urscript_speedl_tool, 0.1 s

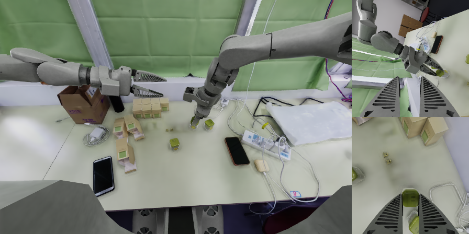R 106 555 485, -11 97 24, 34 -19 92, 40. L -54 334 459, 94 29 18, -23 92 -31, 53. Base. Head 0 48. Camera 619, 1 74 67, 100 -1 0

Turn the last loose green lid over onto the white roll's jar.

speedl(in_tool([-0.027, -0.034, 0.020, 0.37, -0.27, 0.04]), a=5) # right
rq_move(180) # right
speedl(in_tool([0.000, 0.000, 0.000, 0.00, 0.00, 0.00]), a=5) # left
rq_move(141) # left
set_base([0.000, 0.000, 0.00])
set_head([0.00, 0.00])
